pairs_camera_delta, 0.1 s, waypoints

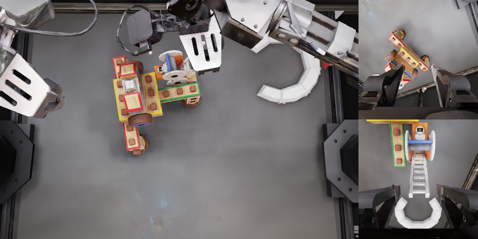R 40 -136 526, 0 15 99, -19 -97 15, 55. L -212 -44 426, 17 8 98, -83 -52 19, 50. Camera 712, 0 -14 -99

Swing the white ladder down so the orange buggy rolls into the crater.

R: position x=+0 y=+0 z=+1 rotation rx=+0.2 ry=+0.1 rz=-0.1 grip=-34 | L: position x=+0 y=+0 z=+0 rotation rx=+0.1 ry=+0.1 rz=+0.3 grip=+1
